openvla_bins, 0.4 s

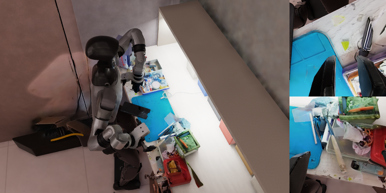R 23 191 1179, 72 7 70, 46 70 -55, 81. L -48 -38 1498, -10 58 81, 15 -79 59, 22. Camera 1196, 0 -62 -78

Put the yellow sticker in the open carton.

128 128 128 128 128 128 255 126 134 138 128 109 103 69
